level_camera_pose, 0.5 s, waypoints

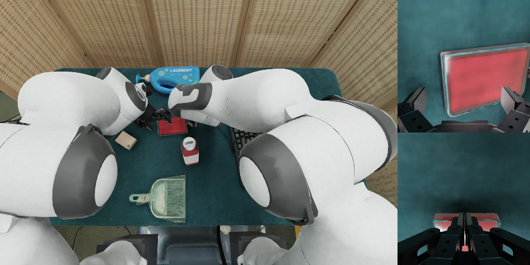R -42 827 384, -34 94 -4, 13 0 -99, 1. L -160 829 362, 39 92 -10, 92 -37 12, 85. Camera 861, 0 93 37, 100 0 0
R490707346466594496513500401001 L460707340539592490592463512085

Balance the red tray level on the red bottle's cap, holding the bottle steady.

R490706345466594496513500401000 L460707341539592490592463512085
